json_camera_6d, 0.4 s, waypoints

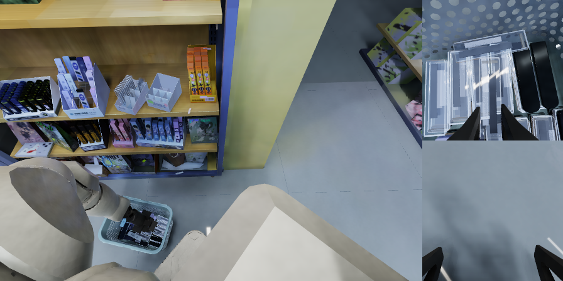R 556 581 937, 55 -13 83, 77 45 -44, 89. L -284 437 1038, 51 63 59, -40 78 -49, 20. Base. Head 40 58. Camera 1156, 0 -54 -84
{"right": {"position": [0.556, 0.581, 0.937], "rotation": [0.316, -0.883, -0.347, 0.775, 0.451, -0.442], "gripper": 0.089}, "left": {"position": [-0.284, 0.437, 1.038], "rotation": [0.765, -0.016, -0.644, -0.397, 0.776, -0.491], "gripper": 0.020}, "base": [0.000, 0.000, 0.000], "head": [0.703, 1.016]}

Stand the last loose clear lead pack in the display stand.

{"right": {"position": [0.556, 0.581, 0.937], "rotation": [0.317, -0.883, -0.347, 0.775, 0.452, -0.443], "gripper": 0.089}, "left": {"position": [-0.279, 0.428, 1.008], "rotation": [0.757, -0.026, -0.653, -0.396, 0.776, -0.490], "gripper": 0.010}, "base": [0.000, 0.000, 0.001], "head": [0.703, 1.016]}
